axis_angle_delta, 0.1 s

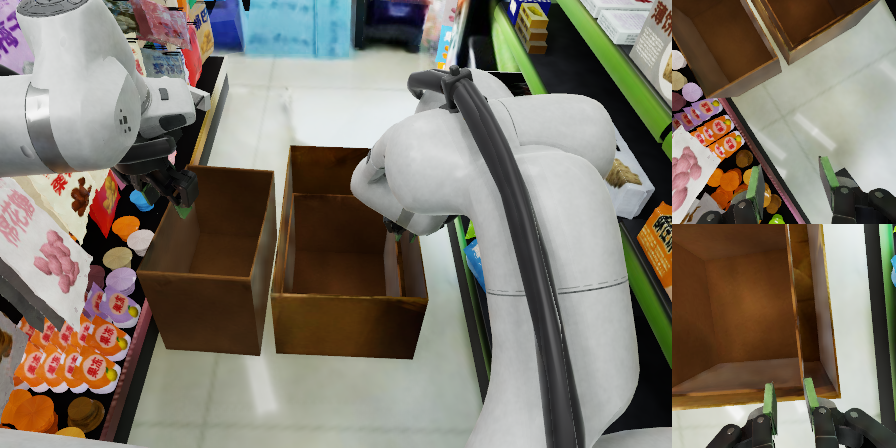R 683 -182 427, 28 9 -95, 0 -100 -10, 29. L 440 239 745, 22 -7 -97, -41 -91 -3, 53. Camera -127 3 1286, 70 -2 -71, 0 -100 3

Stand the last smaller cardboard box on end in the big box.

right position: -1.5 0.0 1.9; rotation: 0.49 -0.87 -0.04 1.3; gripper: 2.9
left position: 1.1 0.2 -1.6; rotation: 0.14 0.28 -0.95 4.7; gripper: 5.4
